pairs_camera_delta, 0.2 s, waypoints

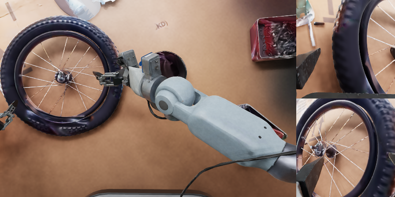R -141 -104 720, -70 -33 63, 71 -43 56, 96. L -478 22 740, 5 -70 72, 87 -32 -37, 96. Camera 847, 0 -9 -100

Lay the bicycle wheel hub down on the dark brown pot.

R: position x=+14 y=-14 z=+25 rotation rx=-1.8 ry=+4.8 rz=+1.6 grip=+1 | L: grip=-1
